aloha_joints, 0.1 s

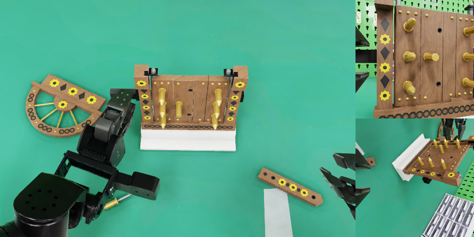R joints -30 -83 59 -133 -61 21 -13, 423 -204 185, 68 45 -58, 65 -73 21, 27. L joints -36 46 -79 -92 -25 27 28, 582 159 137, 93 -36 -1, -1 0 -100, 37. Camera 140 55 832, 50 0 -86, 1 -100 0
[-0.634, 0.810, -1.383, -1.613, -0.437, 0.473, 0.491, 0.35, -0.518, -1.452, 1.033, -2.326, -1.070, 0.363, -0.234, 0.26]

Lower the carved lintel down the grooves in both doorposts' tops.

[-0.635, 0.814, -1.377, -1.611, -0.433, 0.476, 0.497, 0.36, -0.518, -1.452, 1.033, -2.326, -1.070, 0.363, -0.234, 0.27]
